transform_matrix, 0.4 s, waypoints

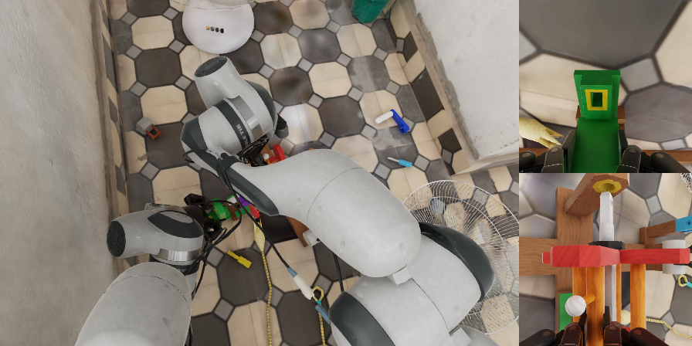R 545 -11 170, -39 -28 -88, -84 -28 46, 18. L 477 125 78, 18 -55 -82, 95 31 0, 45. Camera 308 115 1003, 27 -14 -95, -21 -97 8
right matrix: 0.370 -0.845 -0.386 0.545 -0.920 -0.275 -0.280 -0.011 0.130 0.459 -0.879 0.170; gripper: 0.018
left matrix: -0.254 0.951 0.176 0.477 0.778 0.309 -0.548 0.125 -0.575 -0.003 -0.818 0.078; gripper: 0.045

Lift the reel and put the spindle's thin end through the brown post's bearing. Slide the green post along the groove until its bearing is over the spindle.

right matrix: 0.370 -0.844 -0.387 0.547 -0.920 -0.275 -0.279 -0.017 0.129 0.460 -0.879 0.169; gripper: 0.000
left matrix: -0.253 0.951 0.176 0.477 0.778 0.308 -0.548 0.125 -0.575 -0.002 -0.818 0.078; gripper: 0.006
